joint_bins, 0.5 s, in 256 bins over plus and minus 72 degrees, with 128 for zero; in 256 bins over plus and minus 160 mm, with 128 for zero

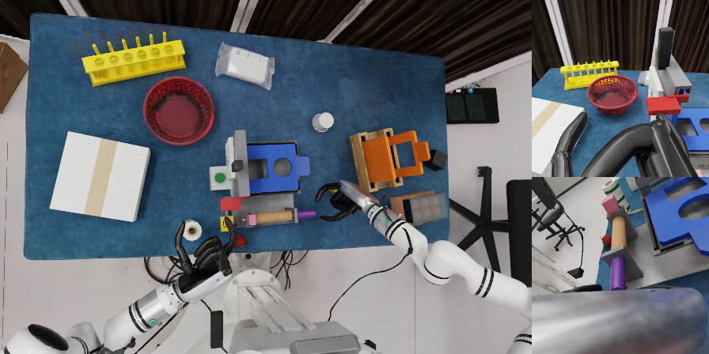R joints 35 -76 30 -108 13 29 -57, 326 -118 81, -31 84 -45, 87 7 -48, 42, tips -12 94 124, -29 127 147, -26 72 85, -38 80 64, -56 81 57. L joints -34 -79 29 -94 114 99 121, 299 197 241, 93 8 -36, 8 -100 0, 76, tips 30 82 126, 48 150 139, 41 79 83, 54 82 67, 68 86 54. Camera 348 258 949, 6 -25 -97, 0 -97 25

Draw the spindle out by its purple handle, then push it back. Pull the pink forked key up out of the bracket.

117 118 131 114 102 150 124 126 128 128 128 128 128 128 128 128 128 128 128 128 128 128 128 123 114 124 118 112 111 129 99 124 136 120 129 113 127 128 128 128 128 128 128 128 128 128
